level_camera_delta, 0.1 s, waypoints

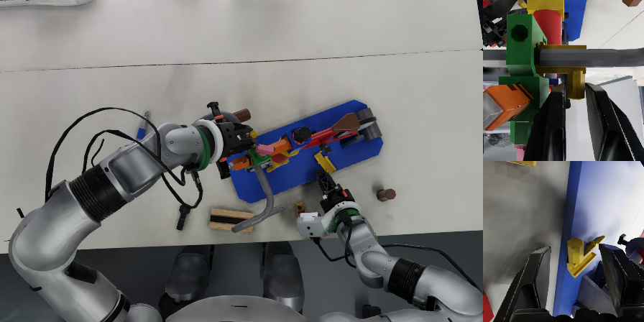R 160 837 84, -23 67 71, -41 -73 55, 37. L 6 644 137, 66 71 26, -36 -1 93, 12. Camera 862, -1 99 15, 100 1 0

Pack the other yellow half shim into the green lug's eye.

R501503507500501500501 L500500499500499500488
